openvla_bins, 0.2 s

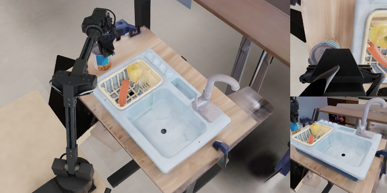R -132 -148 1135, 0 58 81, 63 63 -45, 9. Camera 943, 0 -58 -82

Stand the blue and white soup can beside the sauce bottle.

128 139 144 128 128 128 17
